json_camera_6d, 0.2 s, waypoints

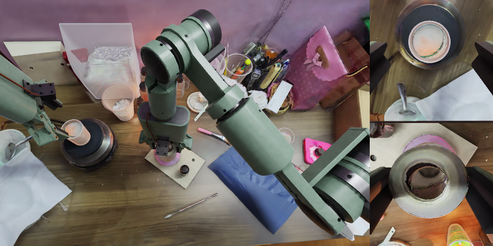R -50 65 564, -5 43 90, -99 -13 1, 57. L -278 -4 459, 7 37 93, 39 84 -37, 69. Camera 626, 5 -42 -91
{"right": {"position": [-0.050, 0.065, 0.564], "rotation": [-0.124, 0.893, -0.433, -0.991, -0.135, 0.006], "gripper": 0.057}, "left": {"position": [-0.278, -0.004, 0.459], "rotation": [0.918, -0.388, 0.085, 0.391, 0.844, -0.367], "gripper": 0.069}}

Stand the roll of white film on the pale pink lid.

{"right": {"position": [-0.051, 0.069, 0.573], "rotation": [-0.122, 0.893, -0.434, -0.991, -0.131, 0.011], "gripper": 0.052}, "left": {"position": [-0.278, -0.004, 0.459], "rotation": [0.918, -0.388, 0.085, 0.390, 0.844, -0.367], "gripper": 0.070}}
